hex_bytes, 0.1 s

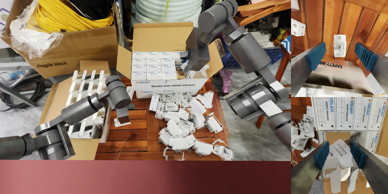R 190 519 446, -13 98 17, -1 -17 98, 44. L -105 680 254, 0 100 -1, 24 -1 -97, 61. Base. Head 0 62. Camera 782, 0 88 47, 100 0 0

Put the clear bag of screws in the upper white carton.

7F67F384F82C7FD802FFF7FC803801800800800303800800800800800
